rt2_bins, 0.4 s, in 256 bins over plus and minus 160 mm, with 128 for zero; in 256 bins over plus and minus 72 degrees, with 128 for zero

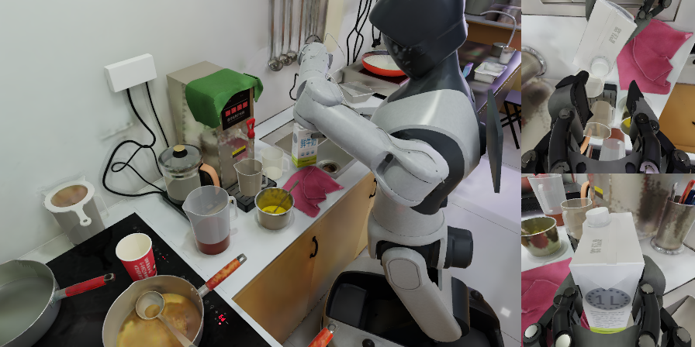R 372 -228 170, 71 70 -1, 70 -71 0, 54. L 375 -180 267, 7 -17 -98, -95 29 -12, 41. Camera 82 933 925, 31 -70 -64, -92 -40 0

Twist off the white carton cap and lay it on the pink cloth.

0 124 129 128 128 128 129 226 129 127 122 128 128 129 170
